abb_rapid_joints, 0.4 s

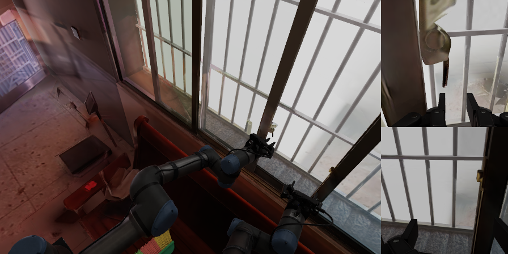R joints -76 -142 -88 35 85 0, 880 -249 404, 95 14 -26, 15 -99 0, 87. L joints -100 -171 -32 8 92 -1, 1023 -10 361, 96 -15 -25, -15 -99 0, 27. Camera 207 -236 1359, 47 44 -76, 69 -73 0
T_ROB_R: MoveAbsJ [-75.8,-141.9,-88.3,35.1,84.9,0.4], vmax, fine, tool0;
T_ROB_R: g_MoveTo 87.0;
T_ROB_L: MoveAbsJ [-100.4,-170.9,-32.1,8.1,91.8,-1.5], vmax, fine, tool0;
T_ROB_L: g_MoveTo 26.9;

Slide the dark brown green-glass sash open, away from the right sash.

T_ROB_R: g_MoveTo 87.6;
T_ROB_L: MoveAbsJ [-96.3,-167.7,-37.9,10.8,89.4,-0.7], vmax, fine, tool0;
T_ROB_L: g_MoveTo 26.1;
